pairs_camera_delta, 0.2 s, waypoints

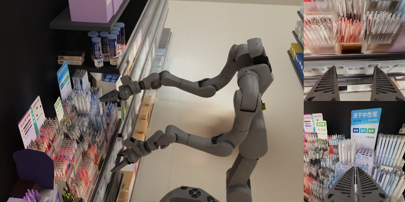R -297 -10 1989, -94 34 0, -21 -58 78, 4. L -204 352 1896, -75 46 48, 19 -55 81, 119. Base. Camera 1385, 0 -83 -56

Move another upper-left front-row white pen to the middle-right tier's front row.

R: position x=-1 y=+1 z=+0 grip=+13 | L: position x=+0 y=+0 z=+0 | base forward=+0 left=+0 turn_left=+0.0
